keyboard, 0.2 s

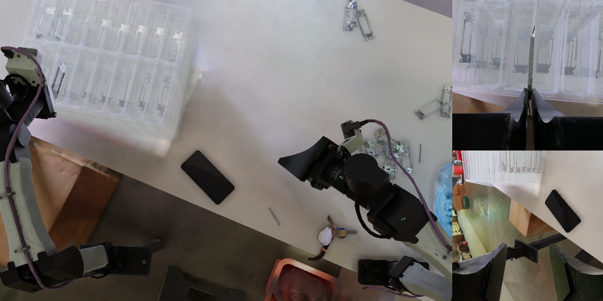R 145 833 123, -63 52 58, 58 81 -9, 54. L -409 846 292, 7 63 77, 99 3 -12, 4. Camera 1143, 0 98 18, 100 0 0

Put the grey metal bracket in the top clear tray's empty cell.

L> a30 f4 w13 j1 x4
